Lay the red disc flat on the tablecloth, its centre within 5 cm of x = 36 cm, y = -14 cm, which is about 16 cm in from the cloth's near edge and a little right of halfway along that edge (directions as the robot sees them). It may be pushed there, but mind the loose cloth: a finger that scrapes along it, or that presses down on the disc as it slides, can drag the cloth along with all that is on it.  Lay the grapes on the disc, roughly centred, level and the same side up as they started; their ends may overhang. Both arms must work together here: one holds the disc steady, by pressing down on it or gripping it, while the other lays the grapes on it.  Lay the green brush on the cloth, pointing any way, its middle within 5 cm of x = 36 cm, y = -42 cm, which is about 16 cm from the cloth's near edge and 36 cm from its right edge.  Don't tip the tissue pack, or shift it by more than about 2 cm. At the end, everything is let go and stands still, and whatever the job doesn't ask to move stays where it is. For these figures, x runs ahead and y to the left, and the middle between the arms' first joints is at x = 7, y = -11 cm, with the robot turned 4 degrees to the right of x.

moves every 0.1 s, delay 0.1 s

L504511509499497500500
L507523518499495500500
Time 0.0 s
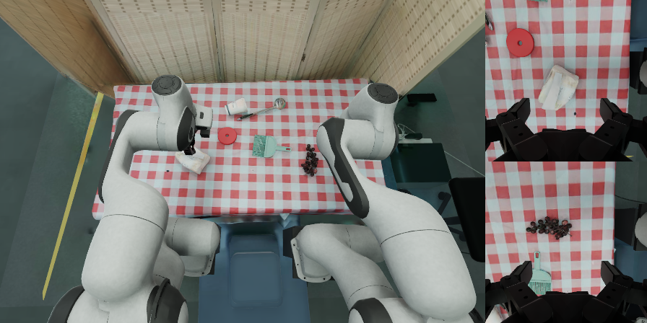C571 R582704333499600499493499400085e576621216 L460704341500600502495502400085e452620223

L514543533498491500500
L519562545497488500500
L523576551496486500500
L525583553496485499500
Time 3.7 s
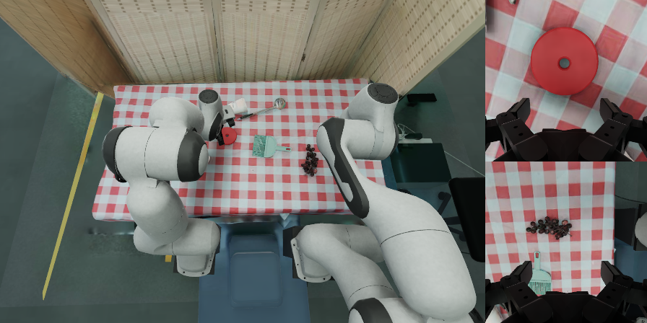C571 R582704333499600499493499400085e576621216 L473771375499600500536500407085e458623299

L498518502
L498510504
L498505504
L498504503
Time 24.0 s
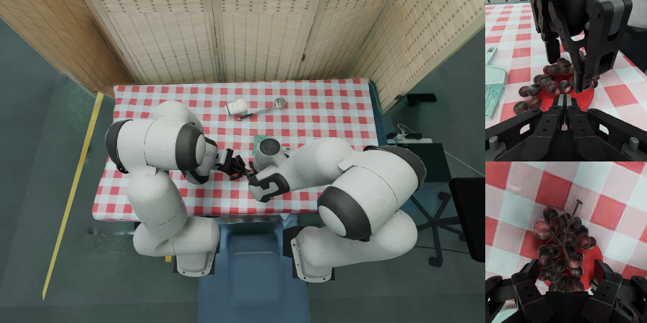C571 R524770327497600497405496469069e565616275 L511773329583552481477500403001e455627305

R532450526504472497500 L488479504
R542470535503463498492 L477457507
R547487541501459498492 L468435508
R549497545500458497489 L462418507499500501540
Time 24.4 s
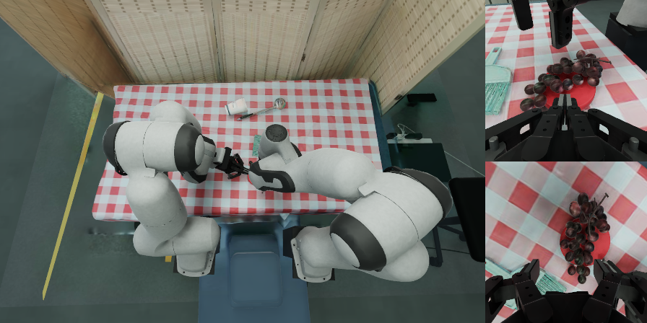C571 R529757336497600500418498443064e569613264 L508770332583552481477501403001e454625302

R547502548499457496500 L459410502499500502540
R544505549499456496493 L464420494499500503540
R541507551499455497500 L471434488498500503540
R536506546499459497494 L483458483497501503540
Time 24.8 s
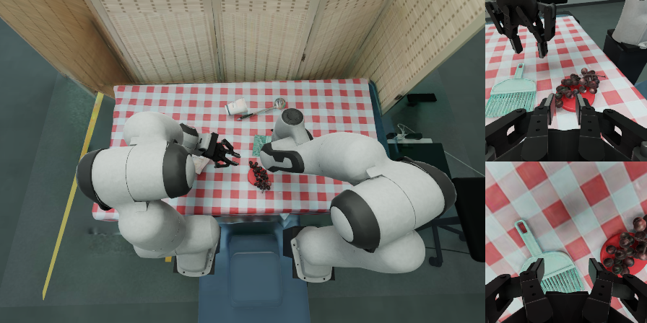C571 R542756352498600501451500413055e572615271 L497748339584552483478504403033e452617285

R532505540498464497500 L492477480496501503540
R521502525498477497500 L497490480496502502534
R512499512498487497500 L499495480495502502522
R506497503499494497500 L499495482495502502510
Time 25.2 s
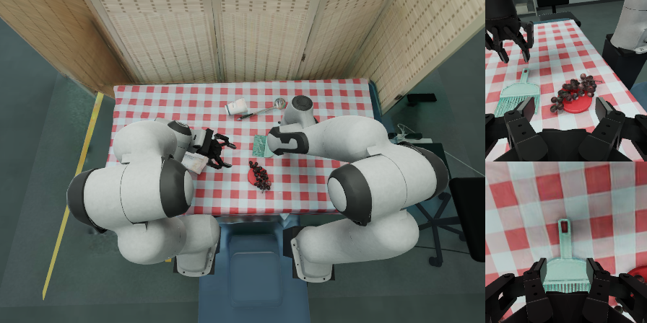C571 R550759364497600501482500402050e573617281 L494741339583553484479504402079e452614275

R504495498499496497500 L498494483496502502500
R504493497499497497500 L498494486497501502500
R504493497500498497500 L499493491
R504493497 L499494495
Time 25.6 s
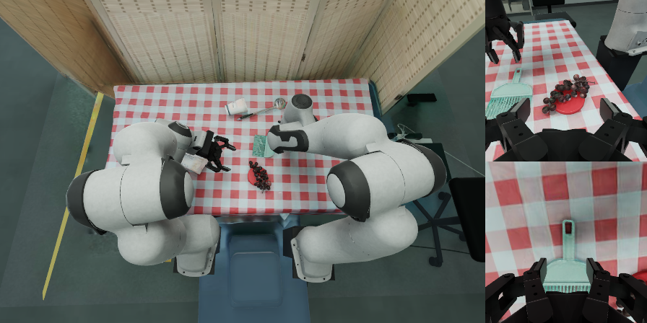C571 R551759365498600500486499401050e573618282 L494741335583553481477501403085e453614274

R503493497 L499496498
R502494497
R501494497
R501495497 L500502501
